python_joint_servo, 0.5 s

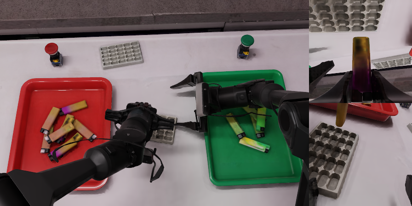R joints 2 129 -66 -97 -62 22, 386 -82 33, 12 88 -47, 97 -1 24, 100. L joints -52 105 -61 64 30 90, 349 7 104, 69 -13 -72, 23 97 4, 22. Camera -2 0 871, 43 -2 -90, -6 -100 0
right.servo_j([0.044, 2.252, -1.156, -1.696, -1.074, 0.378])
right.gripper.move(0.100)
left.servo_j([-0.907, 1.840, -1.065, 1.114, 0.518, 1.566])
left.gripper.move(0.022)

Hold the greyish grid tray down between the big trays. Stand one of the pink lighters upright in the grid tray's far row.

right.servo_j([0.047, 2.257, -1.156, -1.711, -1.059, 0.385])
left.servo_j([-0.920, 1.855, -1.090, 1.171, 0.599, 1.594])
left.gripper.move(0.011)
